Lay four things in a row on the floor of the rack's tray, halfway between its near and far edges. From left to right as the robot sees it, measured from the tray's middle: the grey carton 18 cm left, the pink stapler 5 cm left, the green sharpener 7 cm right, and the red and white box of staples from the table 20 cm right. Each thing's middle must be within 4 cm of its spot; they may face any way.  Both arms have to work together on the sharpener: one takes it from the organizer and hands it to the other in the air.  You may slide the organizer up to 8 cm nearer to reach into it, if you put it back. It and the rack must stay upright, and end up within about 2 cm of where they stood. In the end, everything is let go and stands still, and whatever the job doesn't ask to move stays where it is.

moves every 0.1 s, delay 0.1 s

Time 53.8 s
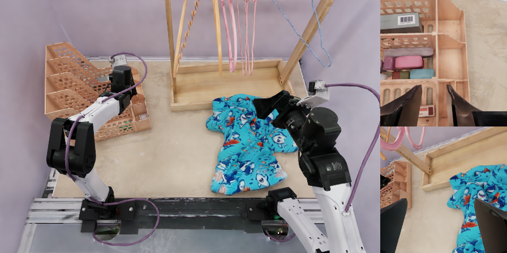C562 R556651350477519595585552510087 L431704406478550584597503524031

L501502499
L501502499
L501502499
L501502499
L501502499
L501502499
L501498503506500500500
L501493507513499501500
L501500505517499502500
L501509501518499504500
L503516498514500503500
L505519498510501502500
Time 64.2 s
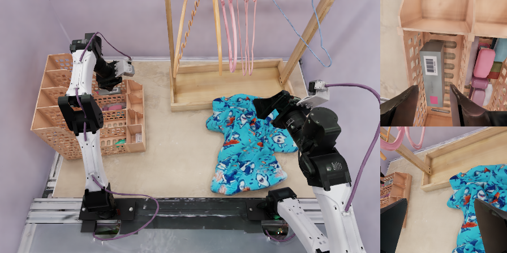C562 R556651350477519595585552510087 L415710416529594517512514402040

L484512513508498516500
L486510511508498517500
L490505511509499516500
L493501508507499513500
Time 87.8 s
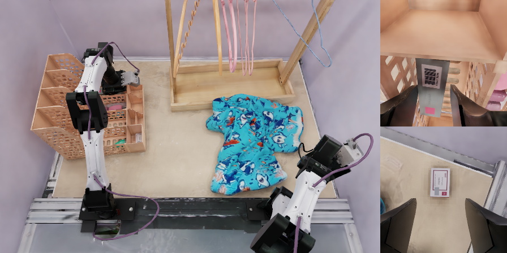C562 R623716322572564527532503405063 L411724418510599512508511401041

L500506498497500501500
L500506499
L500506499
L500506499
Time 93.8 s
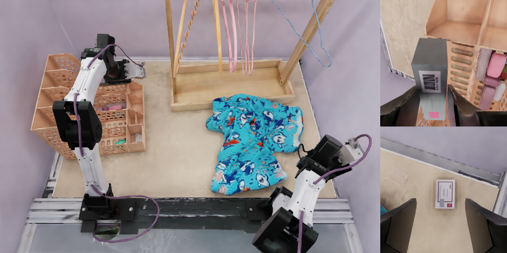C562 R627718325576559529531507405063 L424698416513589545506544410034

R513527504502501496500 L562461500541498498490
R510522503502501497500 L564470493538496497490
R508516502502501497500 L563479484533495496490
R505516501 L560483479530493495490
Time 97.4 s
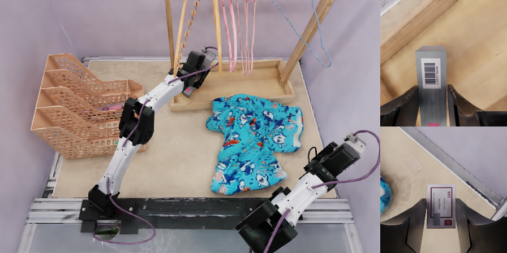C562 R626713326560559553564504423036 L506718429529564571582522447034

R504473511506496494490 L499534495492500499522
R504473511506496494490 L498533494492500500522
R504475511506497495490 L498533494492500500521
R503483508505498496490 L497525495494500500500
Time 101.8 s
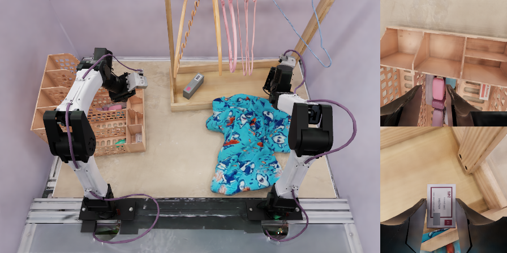C562 R593717423524548584595505471036 L433703396541587526516521404031

R500523525490503502490 L475513492487508502500
R500522519493502501490 L478511494489506502500
R501523511494502501490 L486509495491505501500
R501524508495502501490 L490507496493503501500
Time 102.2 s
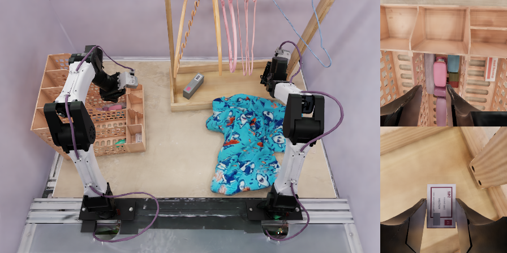C562 R593724432523556580595505470036 L424707398540590516510513401031

R501523506496502501490 L496506495494503500500
R501522505497501500490 L499505494495502500500
R501517504 L501504493496502500500
R501512505499501500490 L502504493496502499500
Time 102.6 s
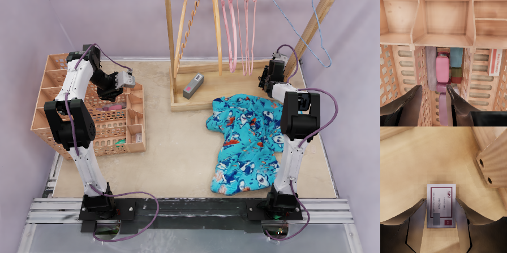C562 R593732433523560577595504469036 L422707399539591515509512401031

R502506505 L502504494496502499500
R502505504 L502504494496501499500
R501505502499501500518 L502504495496501499500
R500505502499501500518 L502503496
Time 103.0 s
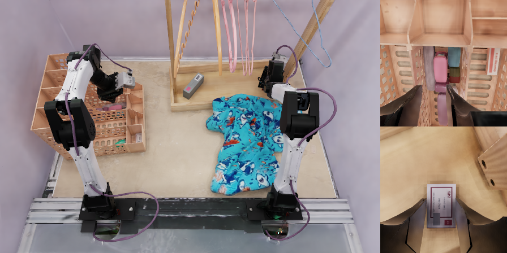C562 R593733433523560577595505469036 L422708398539591513508510401031

R500505502499501500517 L502501498
R501505502
R501502502
R501499502 L501499501
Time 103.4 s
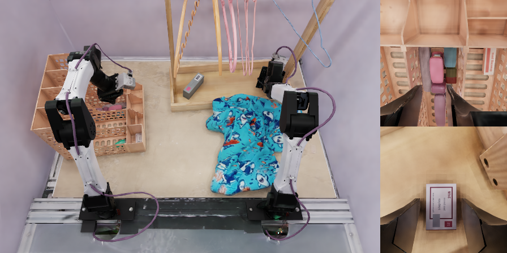C562 R593735434523560577595505468053 L422708397539591510508508401031

R501499500
hold
R501501498
hold
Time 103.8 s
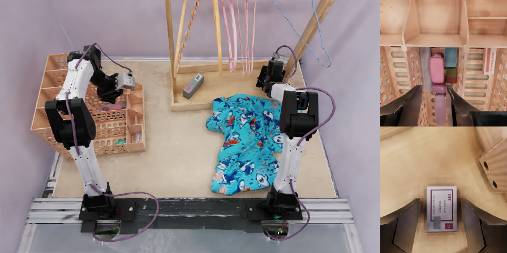C562 R593735434523560577595505468053 L422708397539591511508508401031

hold
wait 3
R500494499 L501505504502500499500
R500488497500500499500 L500510507503501497500
R501471498503500498500 L499518507503501496500
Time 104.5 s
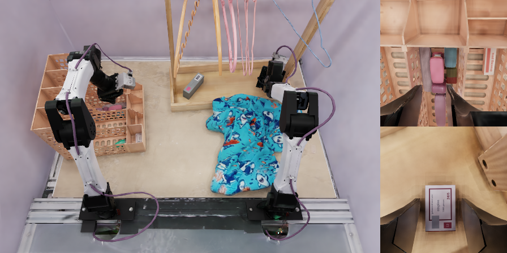C562 R593735434523561576594504467053 L422708397540591511508508401031

R501454500506500497500 L497526505502501496500
R498435494514500495500 L495531503501500496500
R496417490522501493500 L495531503501500496500
R489413476527500491500 L496526504502500496500
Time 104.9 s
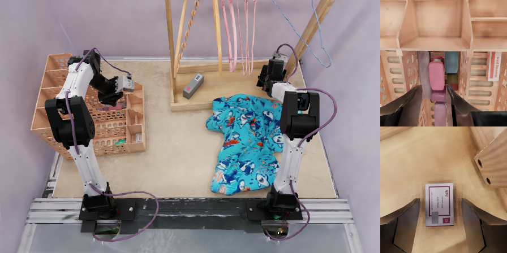C562 R593730432525559577594504467053 L421715397543590510508508401031

R484415469531499490500 L497522503502500497500
R482432458527495491500 L498518503
R482444451524491492500 L499516503
R488459441518485494500 L499515503
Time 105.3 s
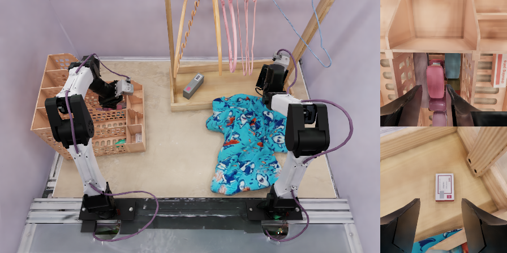C562 R587713421526540588595504470053 L420720398545588511508508401031

R491469433514480496500 L499515503
R494479427510475498500 L499516502
R497486423507473499500 L499516501
R488491421505471500500 L499516499499500500500
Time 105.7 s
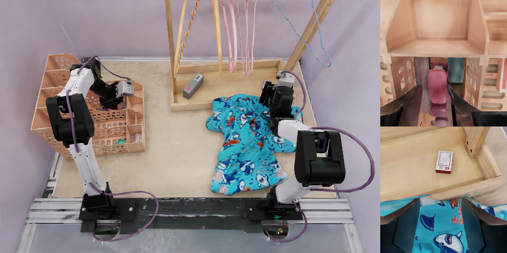C562 R585708398514533594599505484053 L420723399546588512508509401031

R477495419502468501500 L499516498
R460495425499466501500 L499516498
R450497430496465501500 L499516498
R445500439495467500500 L498515498499500500494
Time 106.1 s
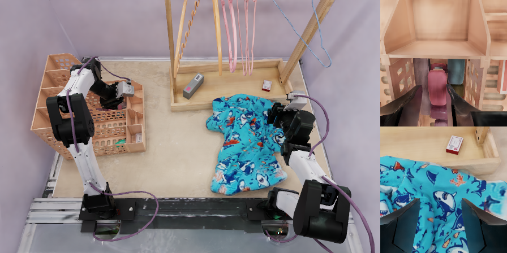C562 R582701375492526596600507506053 L420724399546588512508509401031

R447506444493470500500 L498515498499500501494
R455511451492475499500 L497513499499500501487
R459512457493477499500 L497506502500499501487
R465511465494480499500 L497499502501499501494
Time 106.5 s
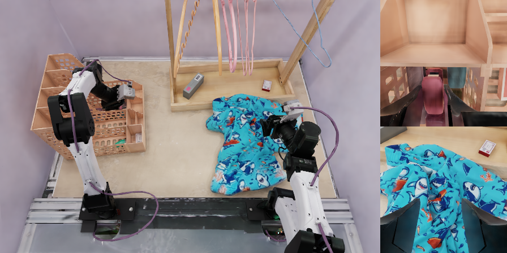C562 R570695361470525592595506530053 L421728398547588510507507401025

R471507471496483499500 L497499501501499501494
R478503480498487498500 L497499501501499501494
R484499486501490498500 L497499501500499501504
R489498491502492498500 L497499501
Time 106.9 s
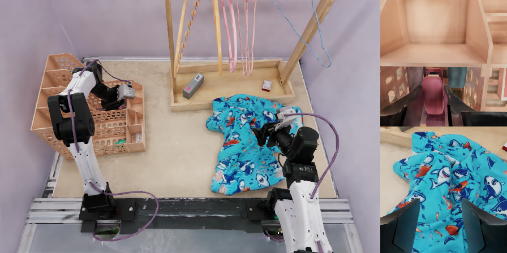C562 R563696354459528587591507541053 L421728398547588510507507401025

R493497495502494498500 L497499501
R494497496502495499500 L497495499
R494497497502495499500 L498490497499499501500
R495496497503495499500 L498485497
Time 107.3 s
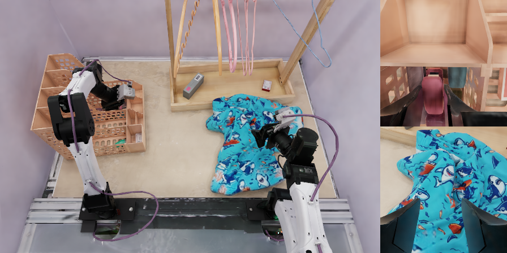C562 R562696353457528586590507542053 L421728398547588510507507401025

R495497497502495499500 L498479497
R496497498502496499500 L499474497
R496498499502497499500 L500469497
R498498499 L505460496501500499500
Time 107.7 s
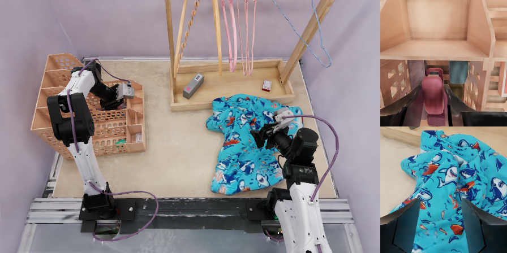C562 R561695352454527585589506546053 L419726398546588510508507401025

L508453494502500498500
L512441492505501498500
L515428492508501498500
L517421492510501498500
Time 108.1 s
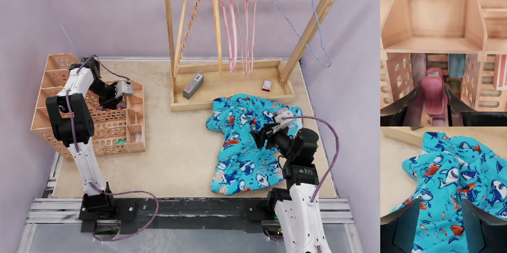C562 R560695352453526584588505547053 L419721398545588510509507401025

L517421492510501497500
L518433490507501497500
L520445488504501496500
L520456488503502496500
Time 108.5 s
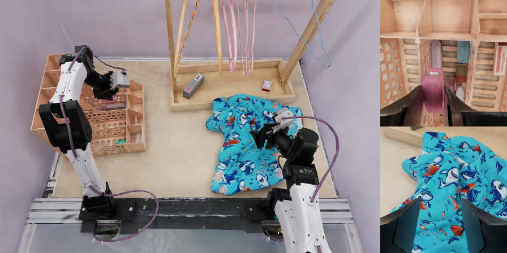C562 R560695352453526584588505547053 L419705399544587520509518402025

L519461489503502496500
L517465490503502496500
L516467491503502496500
L516469491503502496500
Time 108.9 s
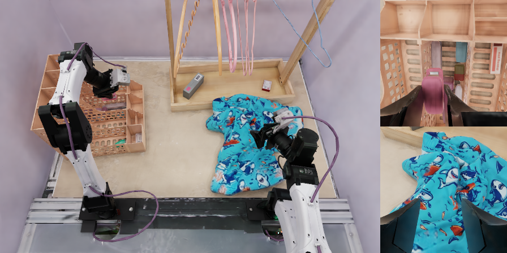C562 R560695352453526584588505547053 L420701399544587520509518402025

L516470490503502496500
L516470491503502496500
L516470491503502496500
L515473492503502496500
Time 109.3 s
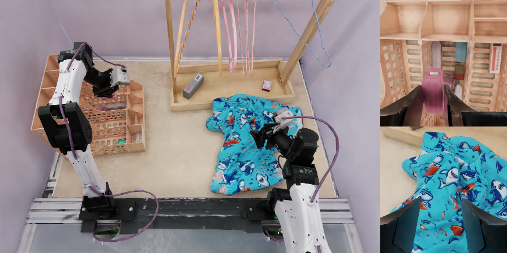C562 R560695352453526584588505547053 L421700398544587521509519402025

L511482494501501496500
L506495495
L501504498
L500508500
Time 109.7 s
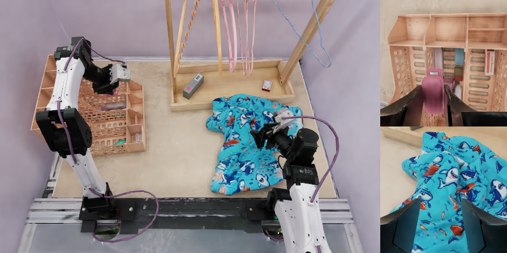C562 R560695352454526584588505547053 L425692396548585523508522403025

L499508501
L498507502
L498507502
L498507502
L499506502
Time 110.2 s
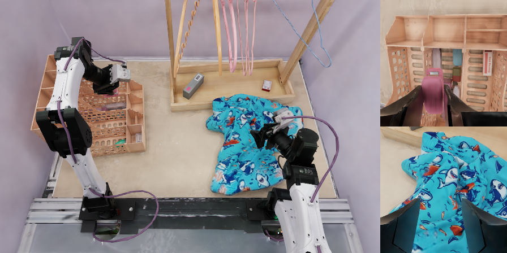C562 R560695352454526585588505547053 L425692396548585522509521403025

L499505502
L499502502
L499500501
hold
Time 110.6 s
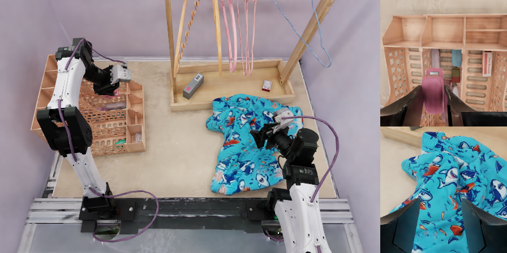C562 R560695352454526585588505547053 L425694396548585521509519402025

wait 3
L504497506506499500500
L508495511510498500500
L520491511516497499500
L532479511522497499500
L547468508530495498500
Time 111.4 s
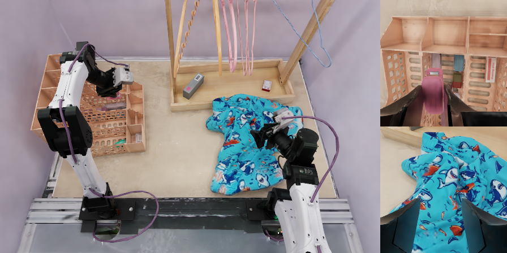C562 R560695352454526585588505547053 L427698397548584524510522403025

L556460509535494496500
L563464509537490494500
L566468513537487492500
L567474516536484490500
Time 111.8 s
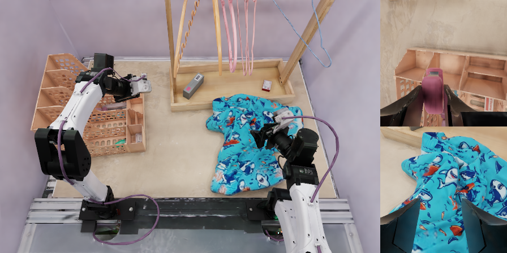C562 R560695352454526585588505547053 L450693391551573546513546412025

L567476517535481488500
L566477518533480485500
L566476518532480481500
L564477524524480476500
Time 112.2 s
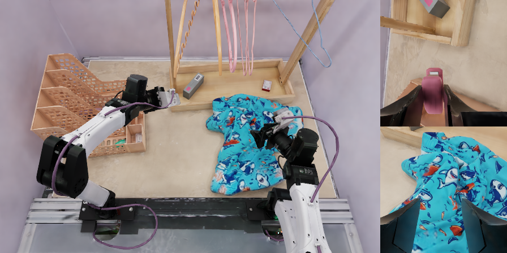C562 R560695352454526585588505547053 L471697388552560561520560423025

L562484531516481472500
L555493542504481467500
L550493549497482464500
L549484556494482461500
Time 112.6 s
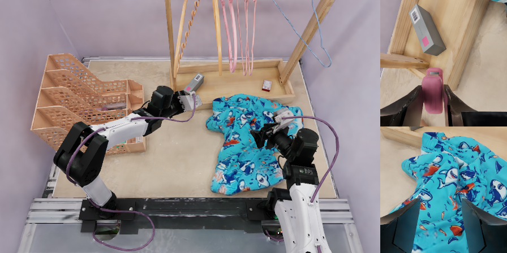C562 R560695352454526585588505547053 L492706394554548569543555428025

L550479557493482460500
L549486552490483464500
L548496547487484469500
L547503539484486476500
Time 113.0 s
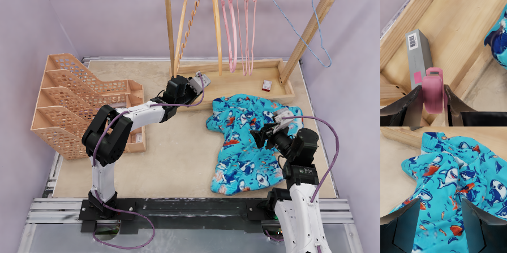C562 R560695352454526585588505547053 L507709409557540572567529432025

L546508533482488482500
L542505528481490485500
L539503525482491487500
L530499524484492489500
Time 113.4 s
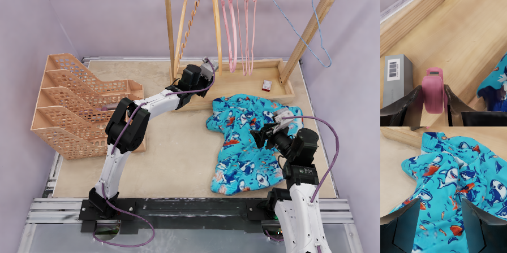C562 R560695352454526585588505547053 L519713419557543570575508435025

L523497523487493491500
L516502517491495495500
L509508513494496498500
L505516508496497502500
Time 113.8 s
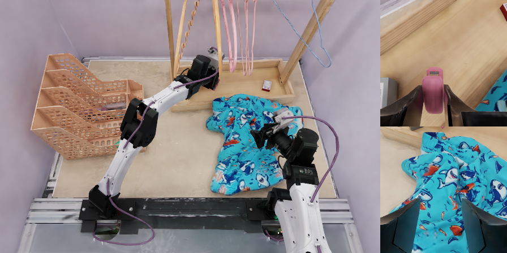C562 R560695352454526585588505547053 L528714426557547567578494438025

L505521506498498504500
L506519506500498504500
L509514506501498503500
L511507508503498502500
